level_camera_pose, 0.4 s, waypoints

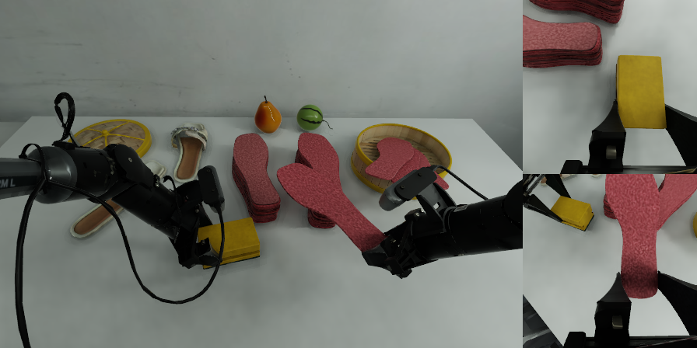R 194 406 282, -41 83 38, 76 8 65, 58. L -82 456 320, 47 87 12, 27 -2 -96, 61. Camera 512, 1 67 74, 100 -1 0
R549601320459583538576508565058 L479614330547587512527498404061

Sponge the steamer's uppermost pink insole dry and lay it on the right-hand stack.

R540599344479587544597512523055 L479614330547587512527498404049
